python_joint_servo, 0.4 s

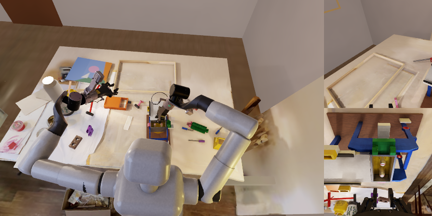R joints 133 25 -119 -92 -105 -39 -60, 381 -1 215, -4 38 -92, -99 -11 0, 21. L joints -77 81 61 -104 -70 35 -24, 531 262 279, 74 -54 -40, -65 -73 -21, 32. Camera -195 -36 1152, 57 1 -82, 6 -100 3
right.servo_j([2.322, 0.440, -2.070, -1.602, -1.841, -0.680, -1.046])
right.gripper.move(0.021)
left.servo_j([-1.340, 1.409, 1.062, -1.813, -1.221, 0.610, -0.426])
left.gripper.move(0.032)

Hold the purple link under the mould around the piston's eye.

right.gripper.move(0.022)
left.servo_j([-1.192, 1.734, 1.113, -1.998, -1.602, 0.793, -0.063])
